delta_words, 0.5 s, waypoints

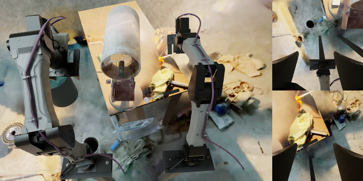R 251 673 699, 20 71 67, 98 -18 -11, 87. L -269 520 401, -1 89 46, 100 0 2, 87. Camera 1020, 0 84 54, 100 -1 0

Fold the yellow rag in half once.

R left 70 down 167 away 71 tipaway 12 cw 9 tipright 3
